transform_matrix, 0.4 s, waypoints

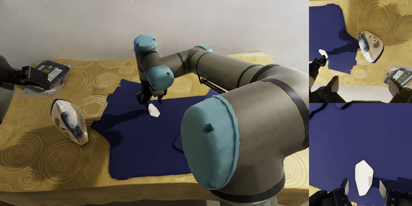R 599 92 63, 0 0 -100, -45 89 0, 58. L 372 363 417, 49 0 -87, 0 100 0, 88. Camera 15 10 775, 63 8 -77, 4 -100 -7
right matrix: -0.893 -0.450 -0.005 0.599 -0.450 0.893 0.000 0.092 0.004 0.002 -1.000 0.063; gripper: 0.058
left matrix: -0.870 -0.003 0.493 0.372 -0.004 1.000 -0.001 0.363 -0.493 -0.003 -0.870 0.417; gripper: 0.088

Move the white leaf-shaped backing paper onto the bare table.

right matrix: -0.893 -0.451 -0.005 0.601 -0.451 0.893 0.001 0.096 0.004 0.003 -1.000 0.012
